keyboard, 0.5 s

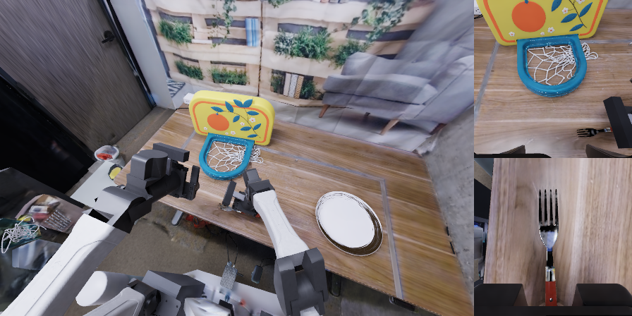R 52 735 239, -33 94 7, 27 3 96, 12. L -165 511 263, 28 65 70, 94 -2 -35, 74. Camera 750, 0 81 59, 100 0 0

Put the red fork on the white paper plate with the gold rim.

R> d65 r26 s12 e20 x12
